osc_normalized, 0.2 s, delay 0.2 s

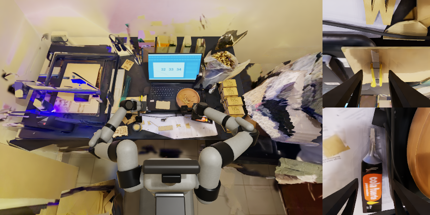R 450 -188 52, 9 1 -100, 99 -12 8, 48. L 514 198 49, 44 2 -90, -4 100 0, 38. Camera -106 21 1218, 47 2 -88, 3 -100 -1

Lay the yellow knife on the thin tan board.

[0.013, -0.002, -0.008, 0.007, -0.024, 0.003, -0.08, 0.000, 0.001, 0.014, 0.000, 0.000, 0.000, 0.12]
